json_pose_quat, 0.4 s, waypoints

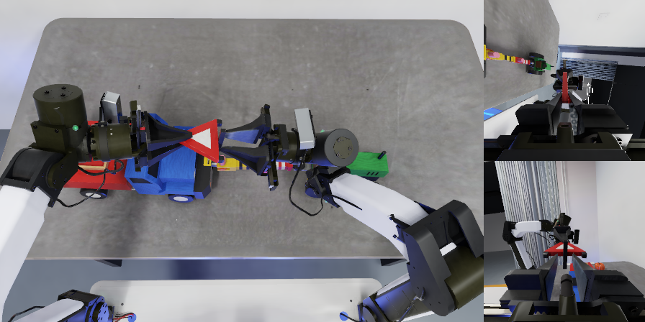R 278 15 311, -1 97 23, 99 4 -12, 26. L 277 83 329, 18 -96 -24, 13 -22 97, 10. Camera 9 -5 835, 41 -1 -91, -1 -100 1
{"right": {"position": [0.278, 0.015, 0.311], "rotation": [0.591, -0.460, -0.414, -0.517], "gripper": 0.026}, "left": {"position": [0.277, 0.083, 0.329], "rotation": [0.617, 0.779, 0.105, 0.032], "gripper": 0.010}}

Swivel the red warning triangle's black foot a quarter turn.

{"right": {"position": [0.279, 0.020, 0.312], "rotation": [0.588, -0.460, -0.416, -0.519], "gripper": 0.000}, "left": {"position": [0.276, 0.083, 0.329], "rotation": [0.617, 0.779, 0.104, 0.032], "gripper": 0.000}}
